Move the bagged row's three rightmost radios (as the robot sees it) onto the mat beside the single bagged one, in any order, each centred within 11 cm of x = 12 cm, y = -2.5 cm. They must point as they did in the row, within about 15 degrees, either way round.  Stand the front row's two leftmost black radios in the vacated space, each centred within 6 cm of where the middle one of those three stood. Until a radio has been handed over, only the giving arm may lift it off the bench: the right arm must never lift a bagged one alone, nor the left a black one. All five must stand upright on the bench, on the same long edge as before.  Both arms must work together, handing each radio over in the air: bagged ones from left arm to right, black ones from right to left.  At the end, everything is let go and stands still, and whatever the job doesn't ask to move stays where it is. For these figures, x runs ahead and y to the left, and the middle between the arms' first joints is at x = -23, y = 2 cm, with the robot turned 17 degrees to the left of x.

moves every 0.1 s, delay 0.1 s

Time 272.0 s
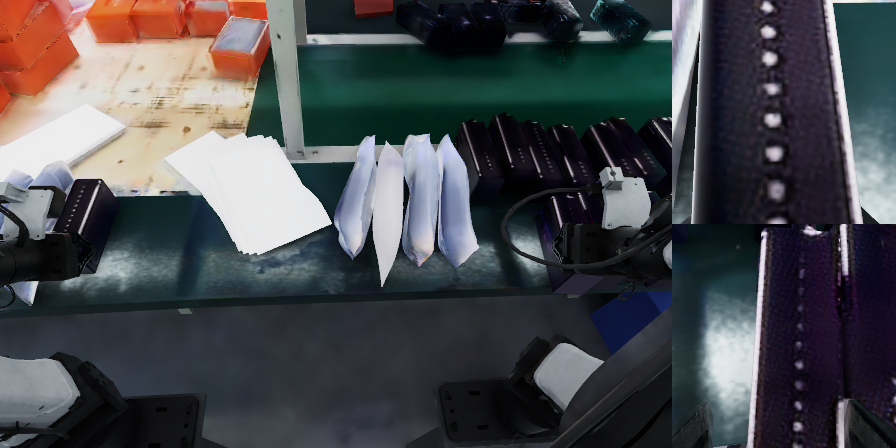C555 R594625327506582557600494497066 L398635331501577564600499500047

R484497495497501506500 L499501501
R488493494497501506500
R491489495498501505500 L499500501
R494485494500505504500 L499501501
R497483492503509503500 L499501501
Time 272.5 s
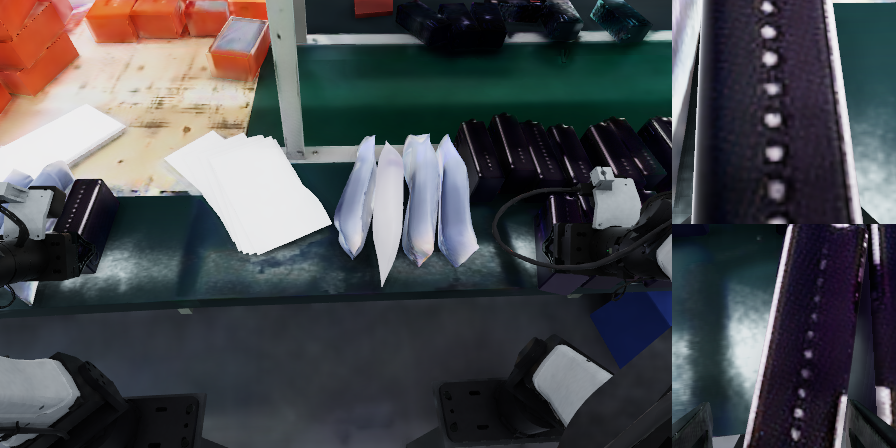C555 R590625326503584555600498497066 L398635331501577564600499500047

R502484488507517501500 L499501501
R505489484510524500500 L499500501
R504496485507520501500 L499501501
R503500491503514503500
R504498498501508503500
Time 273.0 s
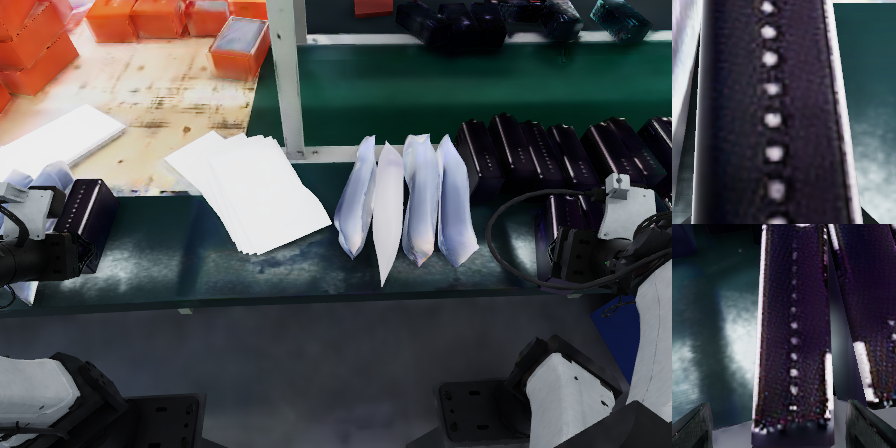C555 R590620321515578561598497480066 L398635331501577564600499500047

R503500499500505502500 L499500501
R503498500501503501500 L499501501
R502497500
R502497501
R501497501
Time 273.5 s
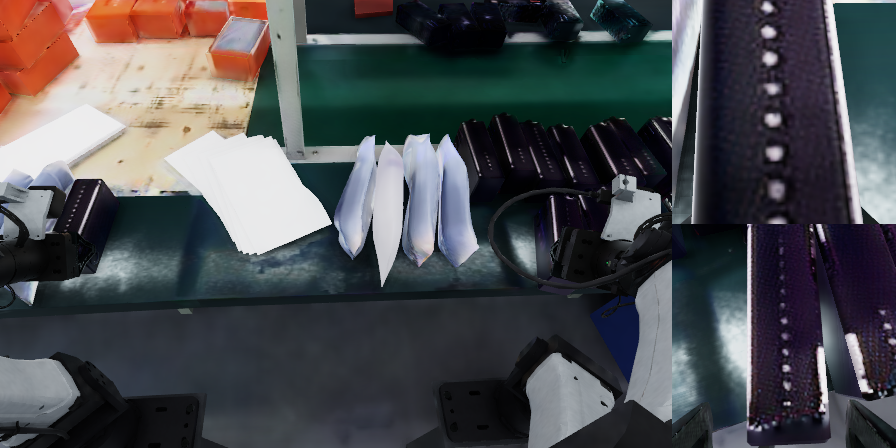C555 R590621320516578560597499475066 L398635331501577564600499500047

R501497501
R501497501
R501497501
R500498501
R500498502
R500498502
R500498501
R500498501
R500498502
R500498501
R500498501
R500498501
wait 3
R502501501500499500500 L499500500
R503503502500498500500 L500500500
R503508502 L501500500500499501514
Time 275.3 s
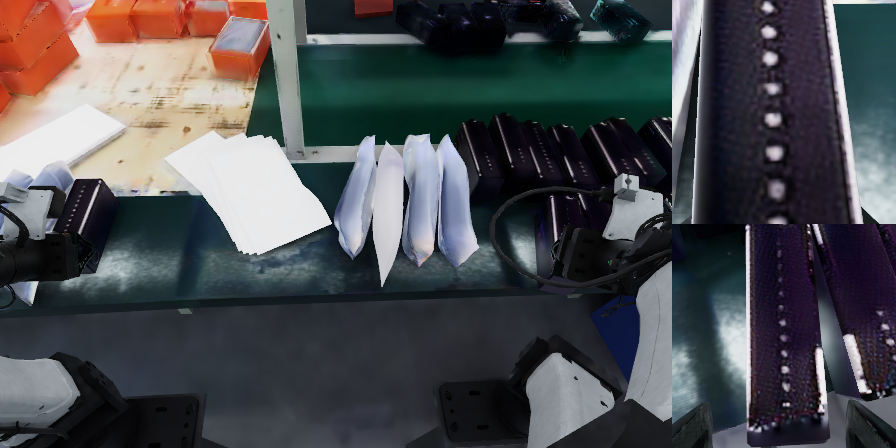C555 R591620321516578560597500475066 L398635331501577564600499500047

R502513502 L502500500500499501511
R501518501 L502483497500499501510
R499524499 L503468492
R498527500 L504454488497499498500
R499527503 L504448488496500498500
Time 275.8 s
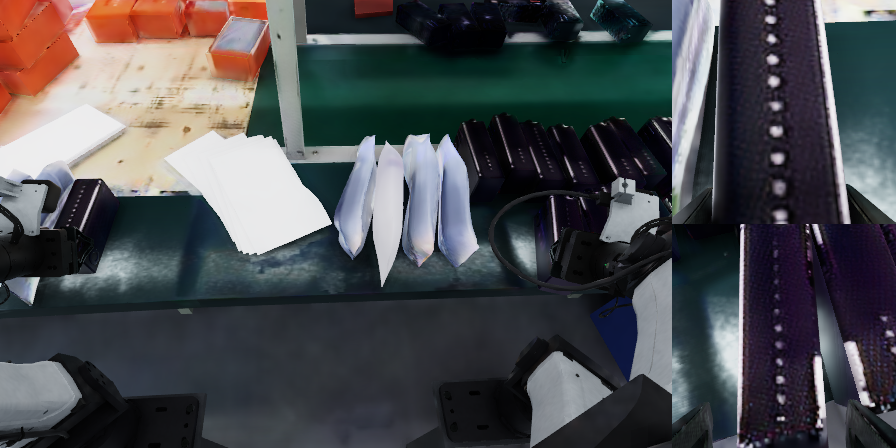C555 R592624322516577561597500476066 L397628332498574567600503500058

R500526505 L507453483494500495500
R500525507 L511458479492500493500
R501524507 L513476479492500493500
R502523507 L514491482492500493500
R502518504 L515503484492500493500
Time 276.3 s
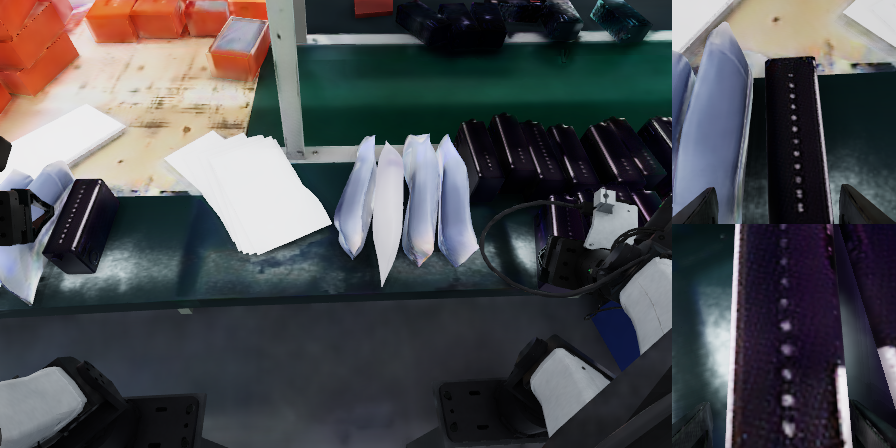C555 R592632324513578561597501478066 L395609331496573568600505501058

R502512501 L511504488494500495500
R502506499 L508501491495500496500
R500507497 L506500492496500497500
R499508495 L505499493497500498500
R498509494 L503498495
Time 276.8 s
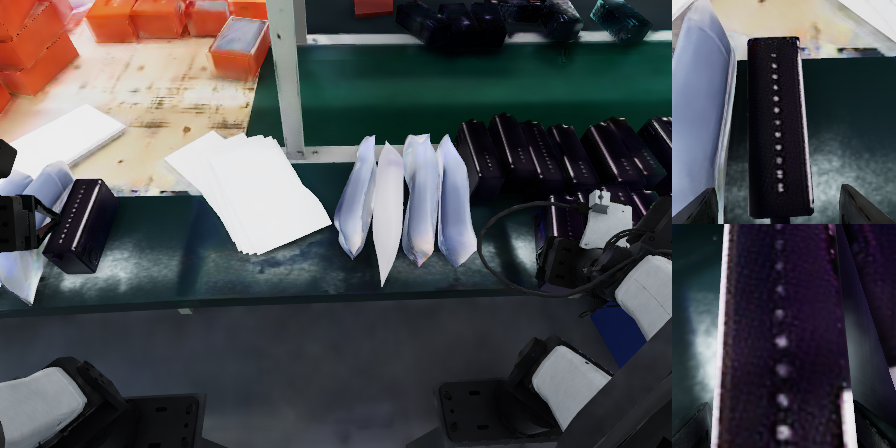C555 R592634326514577562597500477066 L398610328500576565600500500058

R497508495 L502499497
R498506497
R499503498
hold
hold
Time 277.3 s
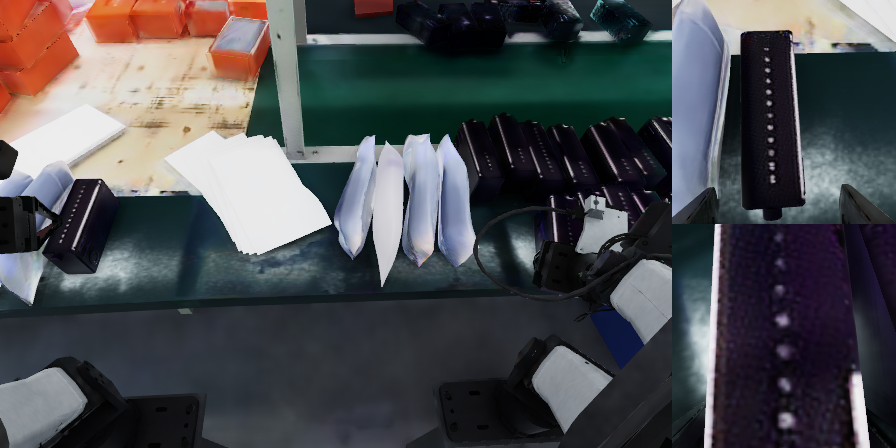C555 R592636325515579560597500476066 L399610327501577564600499500058

hold
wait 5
R500500500500499500460 L506484502500505500500
R500500500500499500460 L513468503500510500500
R499500501500499500460 L530467505500522500500
R499500501500499500460 L548478504499532498500
